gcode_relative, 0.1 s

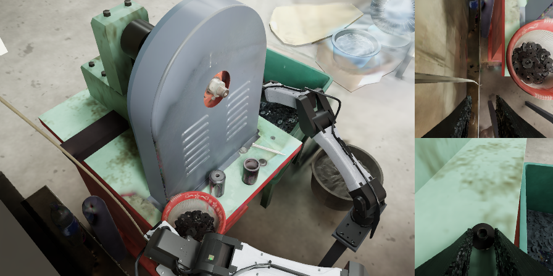R 693 -333 17, 83 26 -50, 29 -96 -2, 26. L 281 311 195, 51 0 -86, 0 -100 1, 29. Camera 24 464 1006, 43 -46 -78, -73 -68 0

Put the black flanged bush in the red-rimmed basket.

T1 G91 G1 X0.2 Y-0.3 Z-2.8 A0.0 B0.0 C0.0 S25.2
T2 G91 G1 X0.0 Y0.0 Z0.0 A0.0 B0.0 C0.0 S29.7
